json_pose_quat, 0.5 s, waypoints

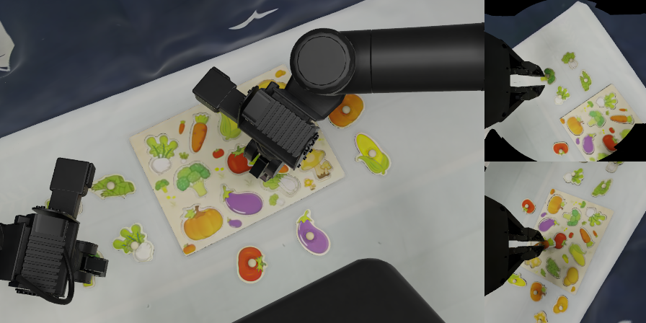R 337 -95 59, -1 1 -100, 50 -86 -2, 12. L 288 226 74, 0 0 -100, -50 -86 0, 25. Camera 141 32 1088, 20 -8 -98, -36 -93 0
{"right": {"position": [0.337, -0.095, 0.059], "rotation": [0.009, -0.966, -0.260, 0.004], "gripper": 0.012}, "left": {"position": [0.288, 0.226, 0.074], "rotation": [0.002, -0.966, 0.260, -0.001], "gripper": 0.025}}

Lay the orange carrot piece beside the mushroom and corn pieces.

{"right": {"position": [0.347, -0.300, 0.055], "rotation": [0.003, -0.967, -0.256, 0.001], "gripper": 0.000}, "left": {"gripper": 0.026}}
